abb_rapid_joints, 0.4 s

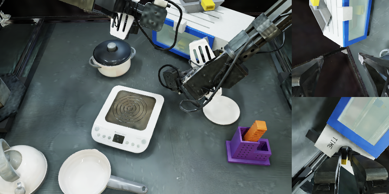R joints 12 26 22 -47 95 27, 97 -183 93, 84 -40 -38, 52 33 79, 11. L joints -1 4 18 65 50 -3, 152 13 216, 69 -48 -55, -45 31 -84, 62. Camera -425 2 559, 63 2 -77, 1 -100 -2
T_ROB_R: MoveAbsJ [12.0,25.9,22.1,-46.8,95.0,27.4], vmax, fine, tool0;
T_ROB_R: g_MoveTo 10.8;
T_ROB_L: MoveAbsJ [-0.8,4.1,17.9,65.1,49.8,-3.1], vmax, fine, tool0;
T_ROB_L: g_MoveTo 62.2;

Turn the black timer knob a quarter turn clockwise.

T_ROB_R: MoveAbsJ [13.5,26.3,23.6,-49.0,95.2,48.0], vmax, fine, tool0;
T_ROB_R: g_MoveTo 6.2;
